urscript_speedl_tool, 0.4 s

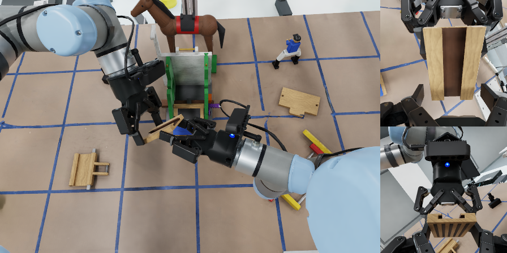R -78 526 230, -92 3 39, 34 55 76, 64. L -126 561 226, 30 71 -64, -35 -55 -76, 87. Camera 791, -5 91 40, 100 5 0

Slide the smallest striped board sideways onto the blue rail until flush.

speedl(in_tool([0.000, 0.000, 0.000, 0.00, 0.00, 0.00]), a=5) # right
rq_move(183) # right
speedl(in_tool([0.000, -0.001, -0.048, 0.00, 0.00, 0.00]), a=5) # left
rq_move(0) # left
